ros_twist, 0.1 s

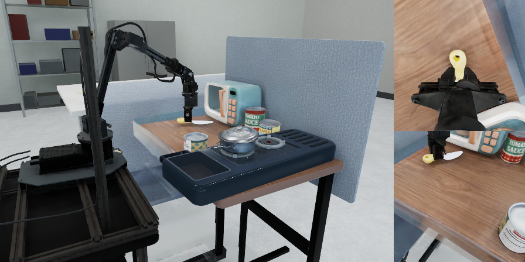R 337 109 21, 3 1 -100, 43 90 2, 18. Camera -82 -849 331, 41 86 -32, 90 -43 0

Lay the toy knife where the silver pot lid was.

twist: {linear: {x: 0.006, y: 0.004, z: 0.007}, angular: {x: 0.01, y: 0.01, z: 0.04}}
gripper: {position: 0.032}
